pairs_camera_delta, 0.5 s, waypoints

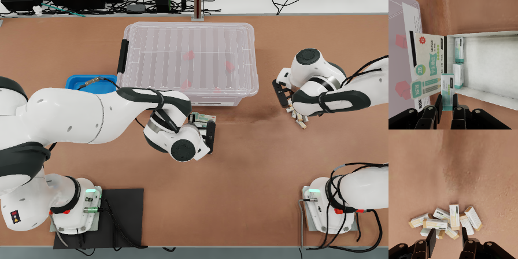R 460 -119 1051, 28 32 91, -23 -90 38, 42. L -11 -12 1002, 6 -20 98, -9 97 21, 18. Camera 1040, -1 -35 -94

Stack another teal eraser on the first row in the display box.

R: position x=+0 y=+0 z=+1 rotation rx=-0.2 ry=-0.2 rz=+0.1 grip=+1 | L: position x=+48 y=+4 z=+28 rotation rx=+2.9 ry=+0.5 rz=-1.1 grip=-18
